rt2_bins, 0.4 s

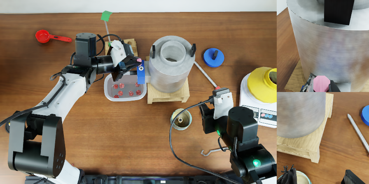R 249 -178 190, 78 22 -58, 28 -96 0, 34. L 396 47 202, 28 -89 -35, -95 -31 1, 14. Camera 30 33 898, 35 1 -94, 1 -100 -1

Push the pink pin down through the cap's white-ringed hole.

0 128 128 128 128 128 128 164 128 128 128 128 128 128 255
